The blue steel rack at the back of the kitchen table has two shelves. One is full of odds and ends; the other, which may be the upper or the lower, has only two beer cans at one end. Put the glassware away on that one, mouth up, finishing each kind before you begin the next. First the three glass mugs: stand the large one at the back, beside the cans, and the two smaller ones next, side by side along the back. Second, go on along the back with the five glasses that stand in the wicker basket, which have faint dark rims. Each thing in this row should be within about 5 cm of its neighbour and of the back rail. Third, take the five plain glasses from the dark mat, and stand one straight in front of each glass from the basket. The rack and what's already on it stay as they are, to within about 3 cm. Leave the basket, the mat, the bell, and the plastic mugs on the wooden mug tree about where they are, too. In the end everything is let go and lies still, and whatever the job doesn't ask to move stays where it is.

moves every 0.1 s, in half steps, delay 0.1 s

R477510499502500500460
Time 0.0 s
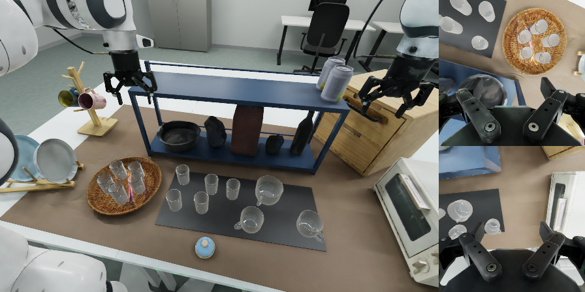C542 R620581368501600496597498475087e607537255 L434591394499599484599503516088e415540289

R454520496504498499460
R433534494508498498460
R418546491512498499465
R417552485516498499480
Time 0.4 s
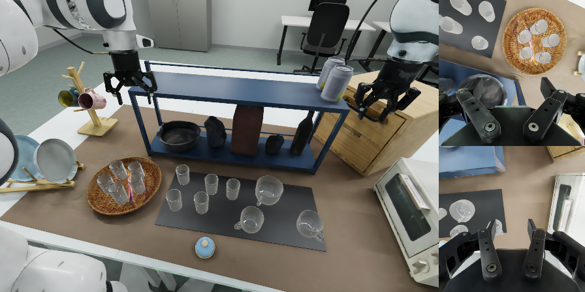C542 R613585370501600498597498478044e607537253 L434591394499599484599503516088e415540289

R420556478520498498490
R423560476520498498500
R427562473522498497500
R429564474522496495500
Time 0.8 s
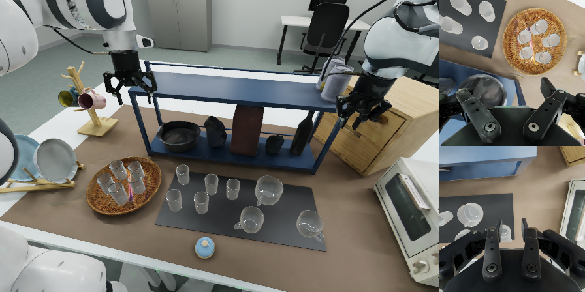C542 R600593370501600506598500480034e605536246 L434591394499599484599503516088e415540289

R431566474520496496500
R433566475520494496500
R436566477520494496500
R438564478520492496500
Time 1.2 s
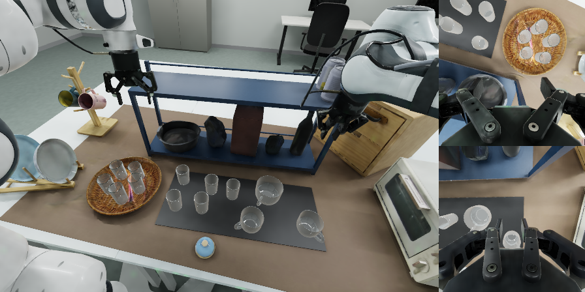C542 R589603369501599515599501485034e604535240 L434591394499599484599503516088e415540289

R438564478520492496500
R439562480520492496500
R439562480520492496500
R439560480518490496500
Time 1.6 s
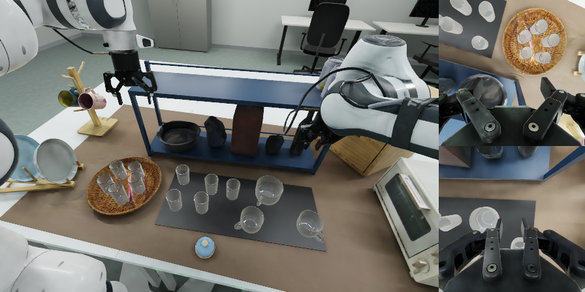C542 R578613367501597522600501490034e603535236 L434591394499599484599503516088e415540289

R439560480518488496500
R439560480518486496500
R439560482518486496500
R437560481520484498500
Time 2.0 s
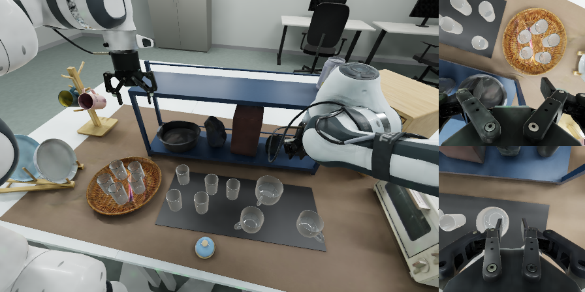C542 R567623366500596529600501498034e602536235 L434591394499599484599503516088e415540289

R437560483520484498500
R437562483518482500500
R435562483518480500500
R435562485518478500500
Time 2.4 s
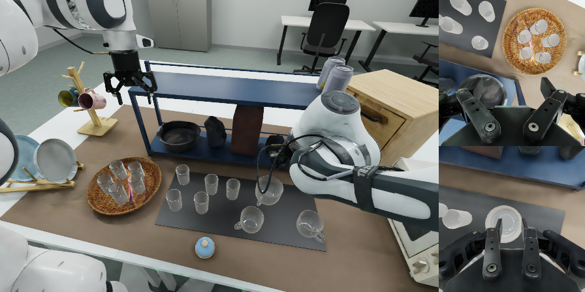C542 R557632364497593537600500508034e601536235 L434591394499599484599503516088e415540289

R440558486516480501500
R453546490513484501500
R459538492511488502500
R466530495511492502500
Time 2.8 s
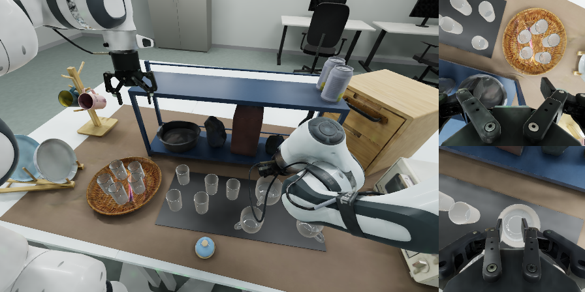C542 R549640362492590543598500518034e599536238 L434591394499599484599503516088e415540289

R471526496511492502500
R474522495509494502500
R483516497507496503500
R487512499506498501500
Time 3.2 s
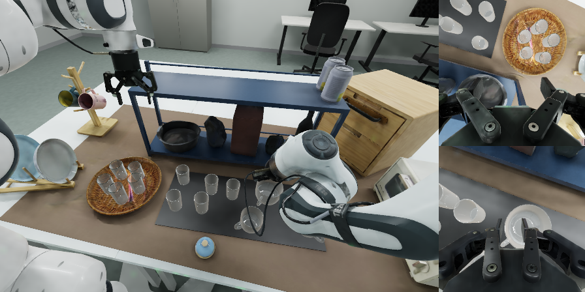C542 R545644361490588545598500522034e599536240 L434591394499599484599503516088e415540289

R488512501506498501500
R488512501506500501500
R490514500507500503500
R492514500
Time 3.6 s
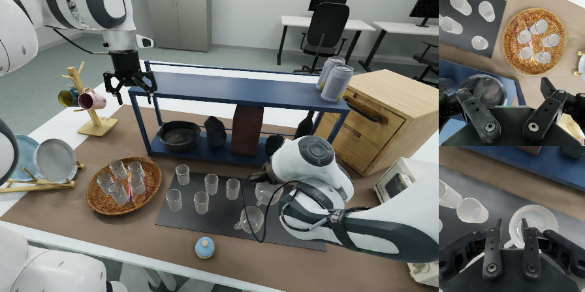C542 R542645361489588547597500523034e598536242 L434591394499599484599503516088e415540289

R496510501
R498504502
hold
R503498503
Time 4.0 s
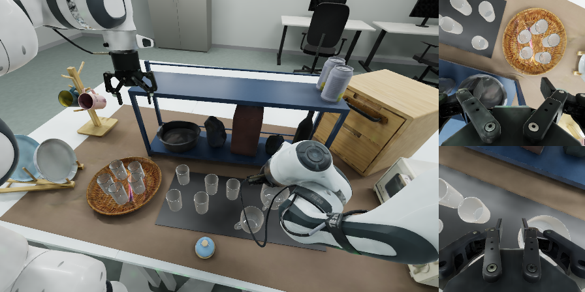C542 R541647361488587548597500524034e598536243 L434591394499599484599503516088e415540289

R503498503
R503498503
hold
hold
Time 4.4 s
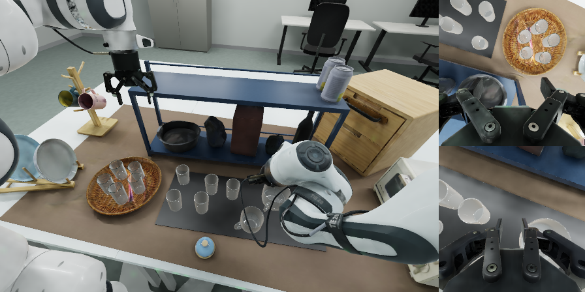C542 R542647361488587548597500523034e597536243 L434591394499599484599503516088e415540289

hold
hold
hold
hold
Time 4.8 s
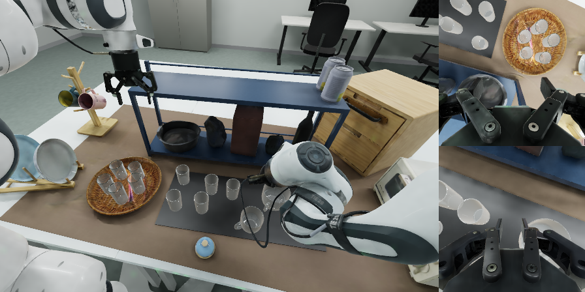C542 R542647361488587549597500523034e598536242 L434591394499599484599503516088e415540289

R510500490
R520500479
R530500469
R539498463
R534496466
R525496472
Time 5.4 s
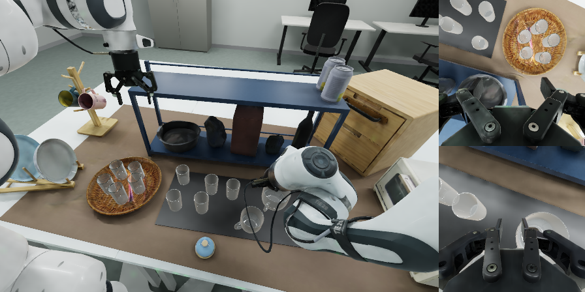C542 R546649358489587549598500522034e598536240 L434591394499599484599503516088e415540289

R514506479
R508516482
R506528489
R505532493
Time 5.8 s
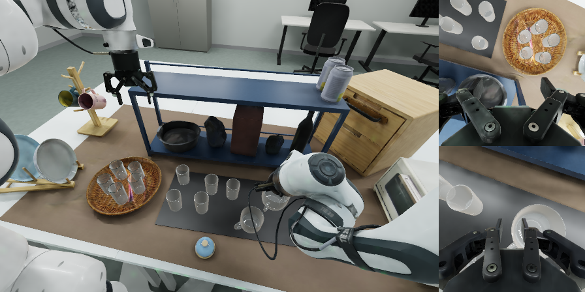C542 R548651355489586549597500523034e598536239 L434591394499599484599503516088e415540289

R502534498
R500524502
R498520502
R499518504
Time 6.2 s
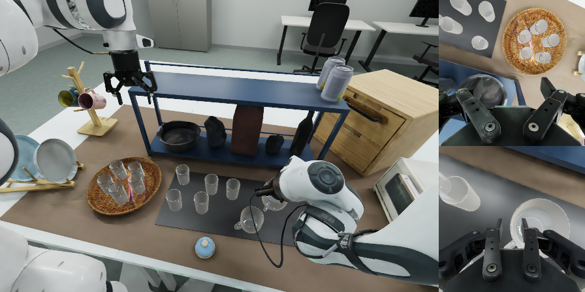C542 R548655354489587549597500523034e597536241 L434591394499599484599503516088e415540289

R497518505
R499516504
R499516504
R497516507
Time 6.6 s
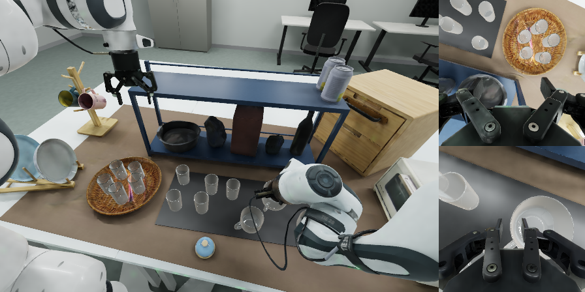C542 R548657354489587549597500523034e597536243 L434591394499599484599503516088e415540289

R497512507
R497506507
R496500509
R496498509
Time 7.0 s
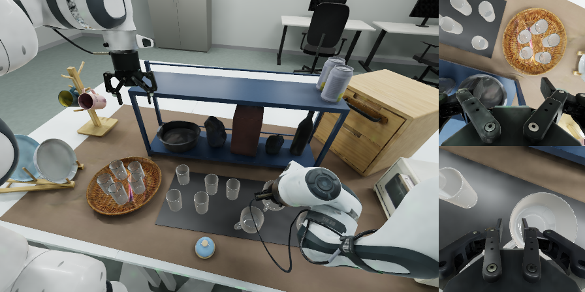C542 R548659354488587549597500523034e597536245 L434591394499599484599503516088e415540289

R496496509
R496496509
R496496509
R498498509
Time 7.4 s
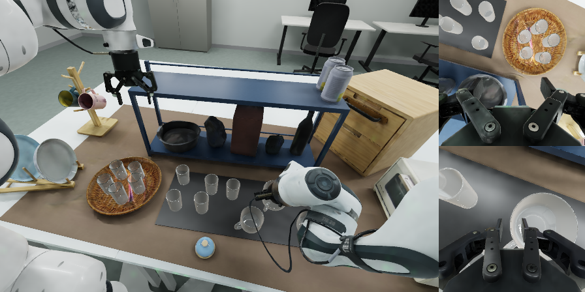C542 R548659354488586549597500523034e597536245 L434591394499599484599503516088e415540289

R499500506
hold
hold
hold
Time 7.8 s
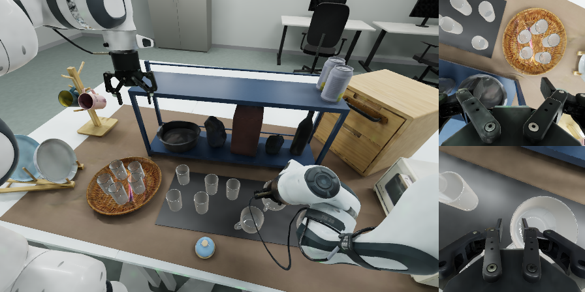C542 R548659355488586549597501523034e597536246 L434591394499599484599503516088e415540289

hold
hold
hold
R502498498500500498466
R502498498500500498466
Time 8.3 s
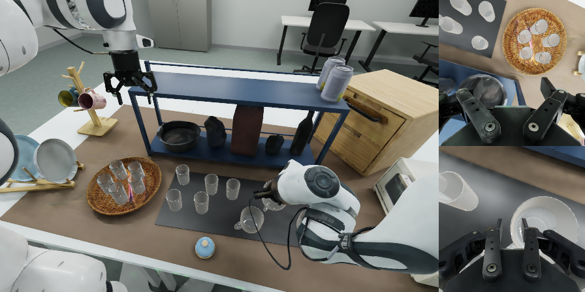C542 R548659355488586549597501523032e597536246 L434591394499599484599503516088e415540289

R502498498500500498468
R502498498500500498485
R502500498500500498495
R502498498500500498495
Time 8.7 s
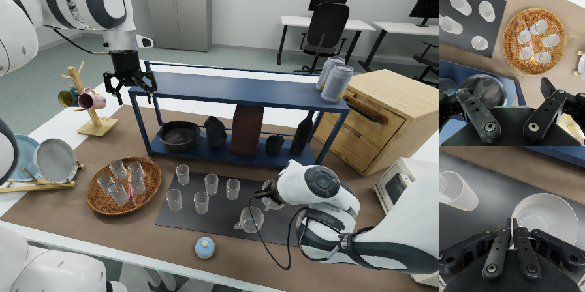C542 R548659355488587549597500523005e597536246 L434591394499599484599503516088e415540289

R502498498500500498495
hold
hold
hold
hold
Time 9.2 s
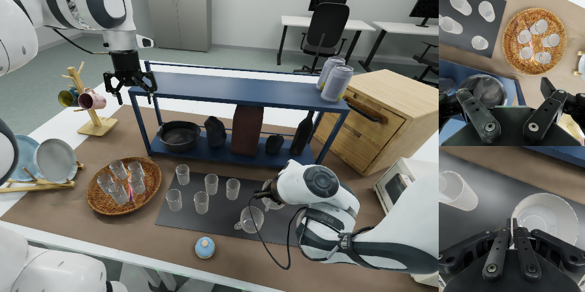C542 R548659355489587548597500523005e597536246 L434591394499599484599503516088e415540289

R502484500
R500468500
R500442500
R500418500
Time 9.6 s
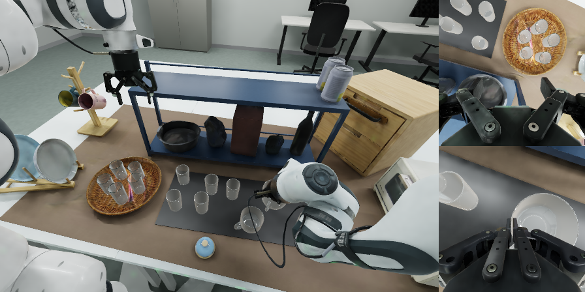C542 R547656355489588547597500522005e597536242 L434591394499599484599503516088e415540289

R502428502
R504448501506498501495
R505470503
R507488505
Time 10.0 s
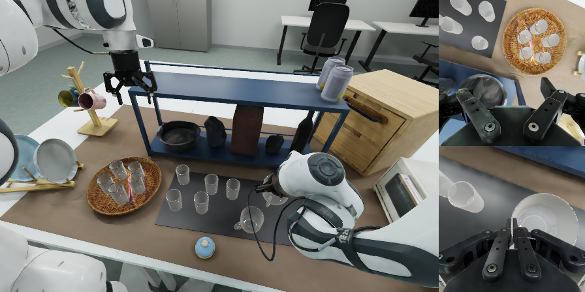C542 R547649354489587548597500523005e598536237 L434591394499599484599503516088e415540289

R509496504
R509498502
R505498503
R502496502
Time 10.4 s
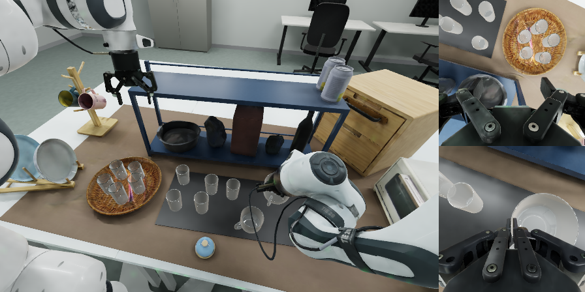C542 R548649355489587548597500523005e599536236 L434591394499599484599503516088e415540289

R498496502
R498496500
R498496500
hold
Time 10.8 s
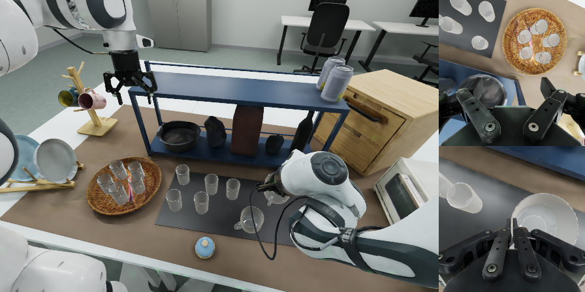C542 R548649355489587549597500523005e599536236 L434591394499599484599503516088e415540289

hold
hold
hold
hold
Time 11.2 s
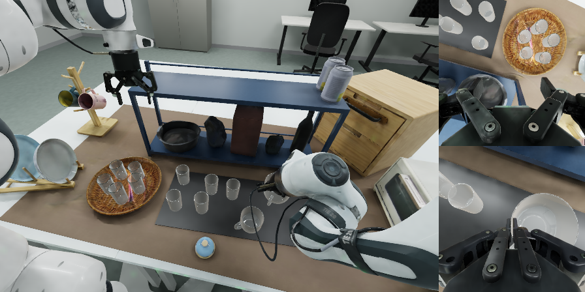C542 R548648355488586549597500523005e599536236 L434591394499599484599503516088e415540289

R503482512
R507464523
R512428538
R514402548
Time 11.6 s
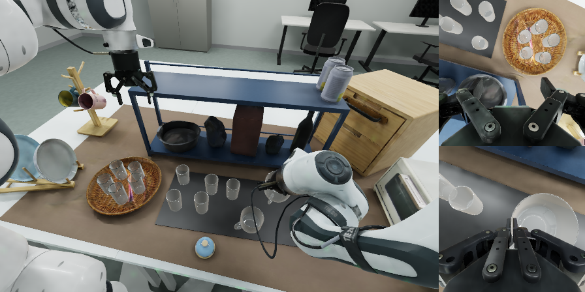C542 R549645357487586550597501523005e600536235 L434591394499599484599503516088e415540289

R516374554495502497495
R514358554495502495495
R511352553493506495495
R511350553493508495495
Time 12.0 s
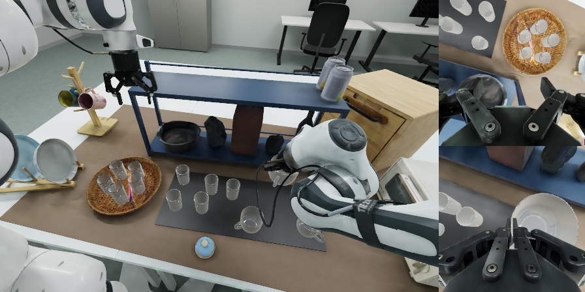C542 R552625365488585551598501522005e603536231 L434591394499599484599503516088e415540289

R510354555491510498495
R509356560491514498495
R509358563489518496495
R508360568489522496495
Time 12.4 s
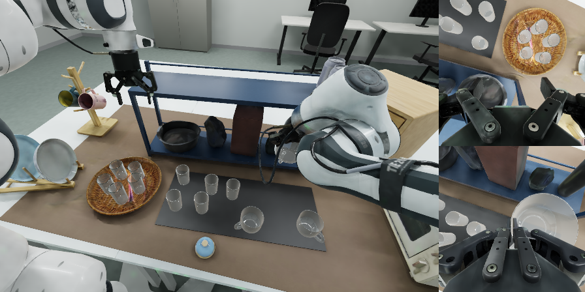C542 R553603371491586550598501517005e604536230 L434591394499599484599503516088e415540289

R510362578487526497495
R511366588487530497495
R515380597489528496495
R518392603491526496495
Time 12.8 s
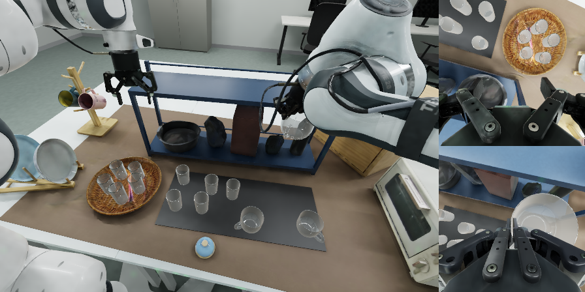C542 R554580378494588548600502508005e602536235 L434591394499599484599503516088e415540289

R522414604491520496495
R526430605493516495495
R531448608495510495495
R536458609497506495495
